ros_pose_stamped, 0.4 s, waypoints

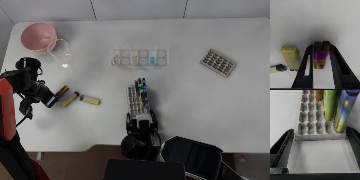R 277 10 14, 92 14 -36, 14 -99 -2, 78. L 343 352 13, 15 -14 -98, 65 76 -1, 22. Camera 8 -15 868, 40 5 -92, 3 -100 -4
right_pose: {position: {x: 0.2770, y: 0.0101, z: 0.0141}, orientation: {x: -0.823, y: -0.053, z: -0.563, w: 0.048}}
right_gripper: {position: 0.0775}
left_pose: {position: {x: 0.3425, y: 0.3521, z: 0.0130}, orientation: {x: 0.346, y: 0.933, z: -0.041, w: 0.094}}
left_gripper: {position: 0.0218}

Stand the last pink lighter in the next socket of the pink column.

right_pose: {position: {x: 0.2770, y: 0.0099, z: 0.0143}, orientation: {x: -0.823, y: -0.053, z: -0.563, w: 0.048}}
right_gripper: {position: 0.0660}
left_pose: {position: {x: 0.3436, y: 0.3524, z: 0.0556}, orientation: {x: 0.346, y: 0.933, z: -0.038, w: 0.095}}
left_gripper: {position: 0.0000}
